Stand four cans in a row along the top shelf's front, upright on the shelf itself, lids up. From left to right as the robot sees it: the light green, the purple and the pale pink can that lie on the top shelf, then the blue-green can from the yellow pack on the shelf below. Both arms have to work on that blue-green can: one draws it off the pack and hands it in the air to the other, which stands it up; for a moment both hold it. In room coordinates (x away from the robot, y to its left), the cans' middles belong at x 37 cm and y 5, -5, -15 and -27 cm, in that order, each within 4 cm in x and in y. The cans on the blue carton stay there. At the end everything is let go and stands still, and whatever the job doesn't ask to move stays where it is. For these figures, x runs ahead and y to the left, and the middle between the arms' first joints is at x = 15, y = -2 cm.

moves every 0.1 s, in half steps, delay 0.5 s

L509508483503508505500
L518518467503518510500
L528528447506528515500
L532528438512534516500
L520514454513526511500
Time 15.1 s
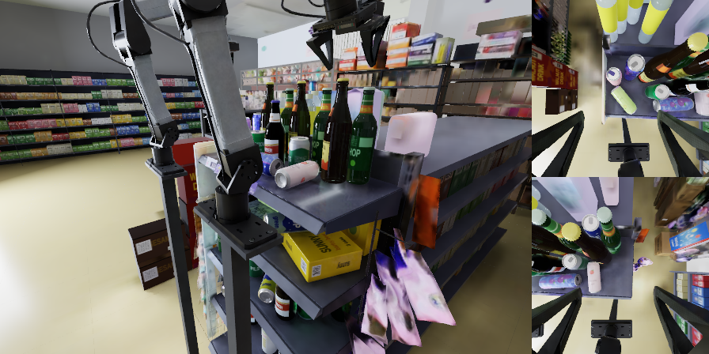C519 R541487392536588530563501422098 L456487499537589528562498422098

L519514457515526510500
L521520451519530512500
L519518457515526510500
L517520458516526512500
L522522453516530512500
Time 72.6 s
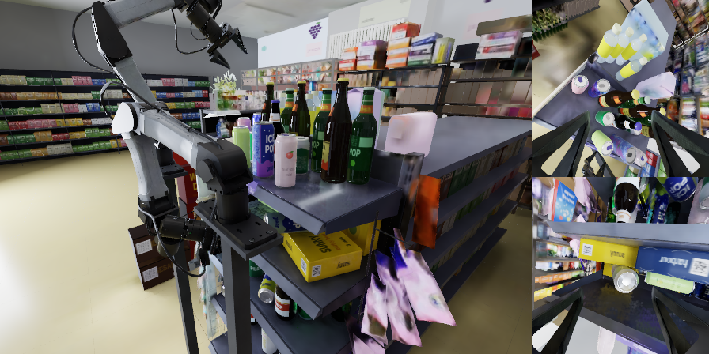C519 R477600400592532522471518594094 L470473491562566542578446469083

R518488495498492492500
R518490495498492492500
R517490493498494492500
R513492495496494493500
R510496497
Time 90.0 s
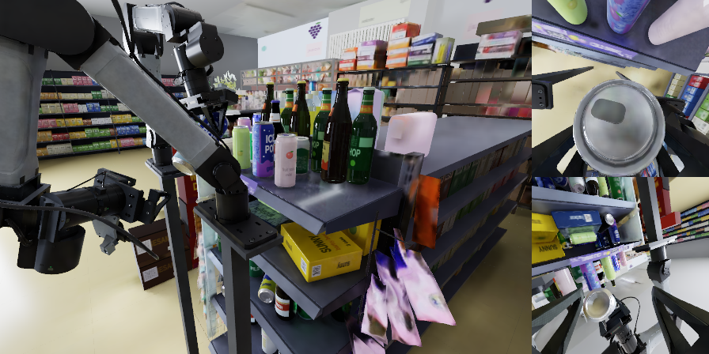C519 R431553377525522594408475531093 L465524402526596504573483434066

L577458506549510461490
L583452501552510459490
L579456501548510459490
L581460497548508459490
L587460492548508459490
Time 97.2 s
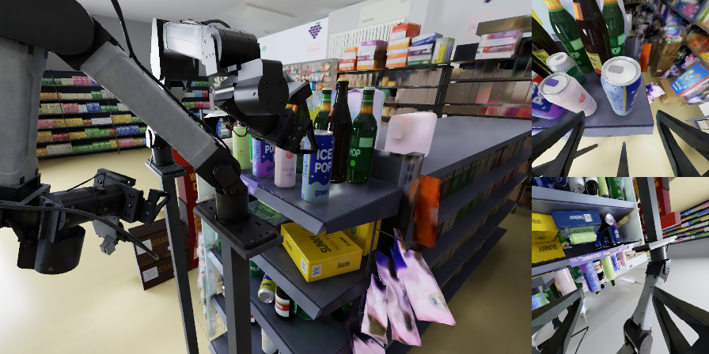C519 R431553377525522594408475531093 L513526379568556548556504417096

L500486491500500493500
L499490494501500495500
L500496496
hold
L500506500
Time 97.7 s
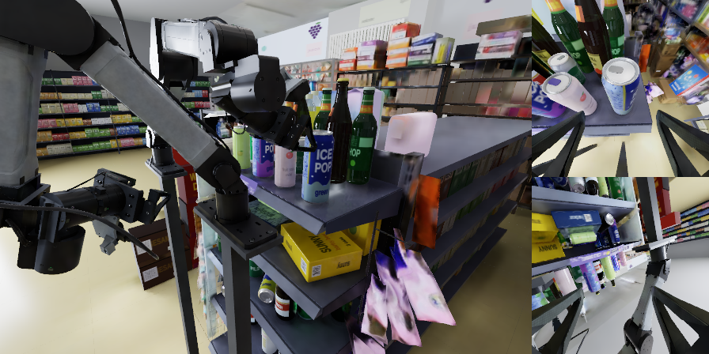C519 R431553377525522594408475531093 L513525378568555548556502417096

L500508500
L500508500
L500508500
L500508500
L500504500
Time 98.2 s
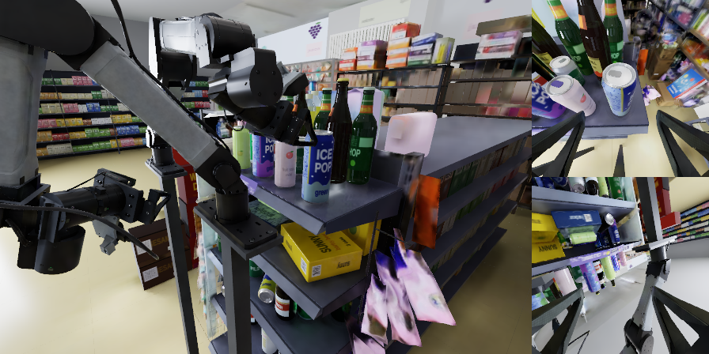C519 R431553377525522594408475531093 L513523377570553548556500417096

hold
hold
hold
hold
hold
hold
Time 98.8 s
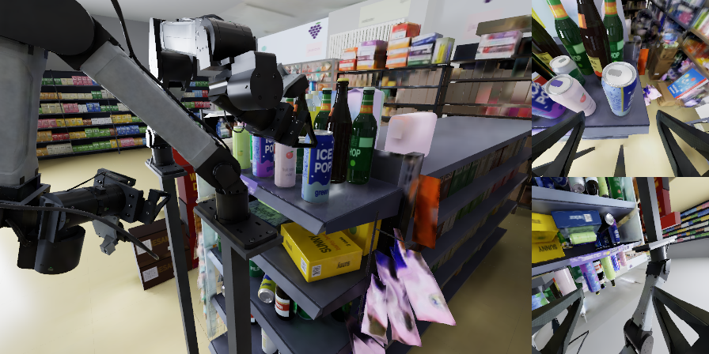C519 R431553377525522594408475531093 L513524377570553548556501417096

hold
hold
hold
hold
hold
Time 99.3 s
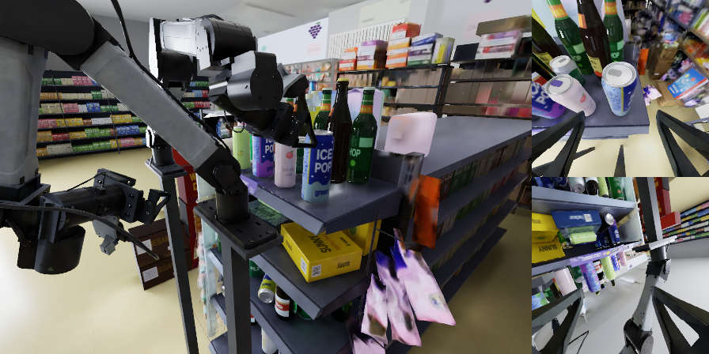C519 R431553377525522594408475531093 L513524377570553548556501417096

hold
hold
hold
hold
hold
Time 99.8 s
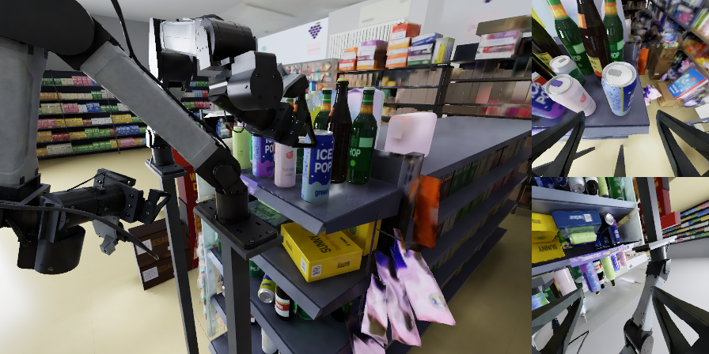C519 R431553377525522594408475531093 L513524377570553548556501417096

done
